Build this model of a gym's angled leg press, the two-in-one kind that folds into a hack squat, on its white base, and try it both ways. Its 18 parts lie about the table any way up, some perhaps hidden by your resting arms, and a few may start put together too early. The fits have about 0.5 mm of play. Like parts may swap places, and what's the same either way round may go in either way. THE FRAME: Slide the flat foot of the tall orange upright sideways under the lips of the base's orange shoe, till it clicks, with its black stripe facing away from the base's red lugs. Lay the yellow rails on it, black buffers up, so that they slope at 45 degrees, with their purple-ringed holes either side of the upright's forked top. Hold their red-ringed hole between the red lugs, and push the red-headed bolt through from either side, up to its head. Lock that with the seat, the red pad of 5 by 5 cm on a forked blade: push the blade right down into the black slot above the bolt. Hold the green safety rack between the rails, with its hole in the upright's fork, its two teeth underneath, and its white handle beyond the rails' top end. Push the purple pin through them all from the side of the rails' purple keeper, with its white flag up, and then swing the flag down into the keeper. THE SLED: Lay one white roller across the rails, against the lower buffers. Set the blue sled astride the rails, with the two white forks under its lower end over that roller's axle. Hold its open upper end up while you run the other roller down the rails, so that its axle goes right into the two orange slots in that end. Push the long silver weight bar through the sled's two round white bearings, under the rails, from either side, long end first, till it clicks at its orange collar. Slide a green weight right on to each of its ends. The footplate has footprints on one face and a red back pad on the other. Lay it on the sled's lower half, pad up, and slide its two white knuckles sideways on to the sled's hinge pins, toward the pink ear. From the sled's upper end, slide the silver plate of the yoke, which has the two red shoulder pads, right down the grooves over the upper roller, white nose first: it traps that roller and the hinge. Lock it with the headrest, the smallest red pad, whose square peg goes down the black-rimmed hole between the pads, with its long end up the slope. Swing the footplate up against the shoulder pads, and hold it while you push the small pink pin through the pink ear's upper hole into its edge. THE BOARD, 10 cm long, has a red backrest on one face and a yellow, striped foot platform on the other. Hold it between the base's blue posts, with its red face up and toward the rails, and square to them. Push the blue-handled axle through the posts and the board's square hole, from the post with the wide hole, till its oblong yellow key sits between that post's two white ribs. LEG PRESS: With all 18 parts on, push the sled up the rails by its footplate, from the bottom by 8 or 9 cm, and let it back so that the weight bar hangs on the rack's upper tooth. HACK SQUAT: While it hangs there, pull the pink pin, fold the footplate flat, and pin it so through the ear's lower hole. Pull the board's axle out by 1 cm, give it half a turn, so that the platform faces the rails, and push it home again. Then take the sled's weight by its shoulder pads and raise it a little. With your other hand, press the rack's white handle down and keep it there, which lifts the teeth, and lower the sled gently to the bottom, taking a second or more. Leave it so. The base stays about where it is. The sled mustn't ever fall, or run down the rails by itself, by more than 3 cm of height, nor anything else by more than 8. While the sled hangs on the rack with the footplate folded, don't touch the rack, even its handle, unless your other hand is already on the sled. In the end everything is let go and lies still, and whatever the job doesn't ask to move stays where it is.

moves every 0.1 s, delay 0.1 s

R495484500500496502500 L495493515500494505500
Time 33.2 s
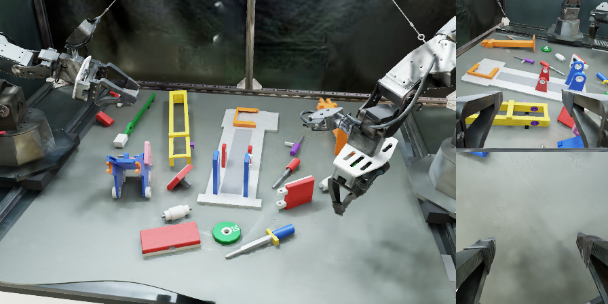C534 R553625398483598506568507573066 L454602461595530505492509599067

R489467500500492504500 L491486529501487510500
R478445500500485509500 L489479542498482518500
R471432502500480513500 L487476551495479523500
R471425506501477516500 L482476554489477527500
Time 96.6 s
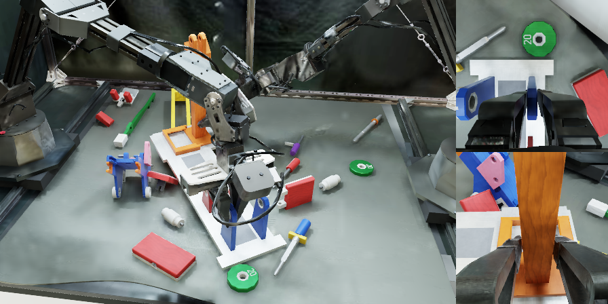C534 R482621464413528459454488588022 L502629389506599484589502545009

R499480499501499504490 L504491499
R498480499501499504490 L503491499
R499480499501499504490 L503491499
R499478499502499504490 L503491499
R499476499501499504490 L503490499
R499474499501499504490 L503490499
R499473500502499504490 L503490499
R498471499502499504490 L504489499
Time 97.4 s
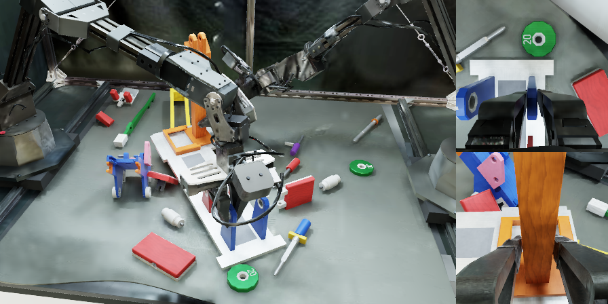C534 R482621464414529459454488588022 L502629389506599484590501544009

R498469499502499505490 L504489499
R497467499502499505490 L503489499
R497467499501499505490 L504489499
R497468498501499506490 L503489498
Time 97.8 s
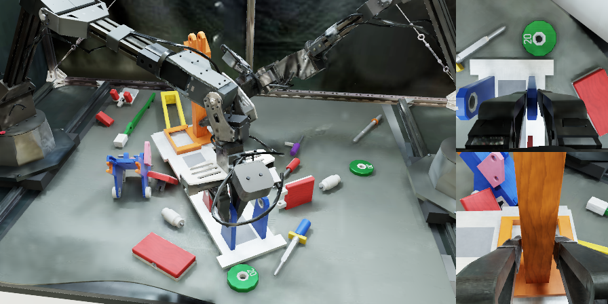C534 R483621464414530459454488588022 L502629389506599485590501544009

R497468498501499506490 L503489498
R496468498501499506490 L503489498
R496468498501499506490 L503489498
R496468498501499506490 L503489499
R497468498501499506490 L503489499
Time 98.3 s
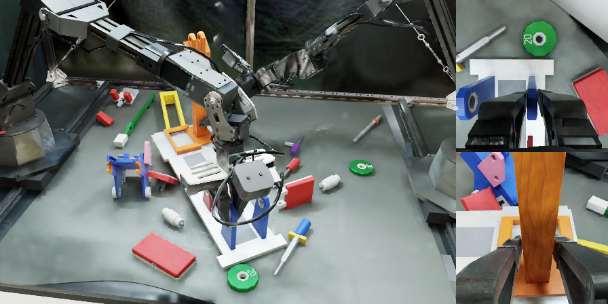C534 R483621464414530459454489588022 L502629389506599485590501544009

R496468498501499506490 L503491499
R496467498501499506490 L503491499
R496467498501499506490 L503491499
R496467499501499507490 L503492499
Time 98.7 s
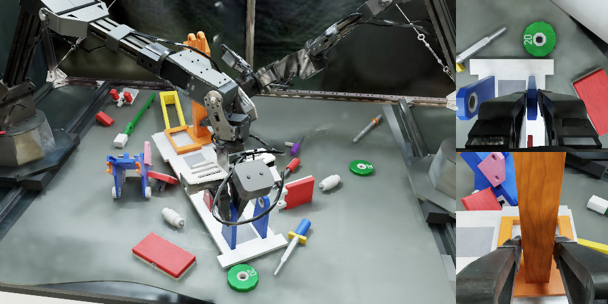C534 R483621464414530459454489588022 L502628389506599485590501544009

R496468498502499507490 L502492499
R496468498502499507490 L502492499
R496465499501499507490 L502492499
R496463499501499507490 L502492499
R496461499501499507490 L502492499
R496461498501499506490 L502492499
R496458498502499507490 L502492499
R495457498502499507490 L502492499
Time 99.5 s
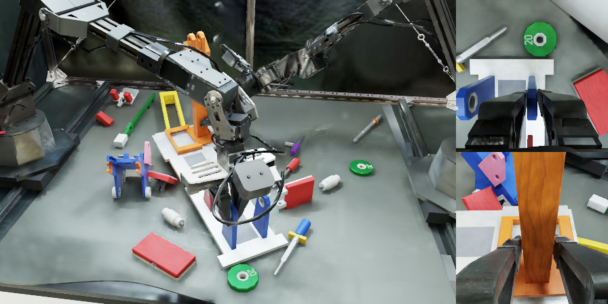C534 R483621464415531458453489588022 L502628389507599485590501544009

R495458498501499507490 L501492499
R495458498501499508490 L501493498
R494458498501499508490 L501494499
R494458498501499508490 L501494499
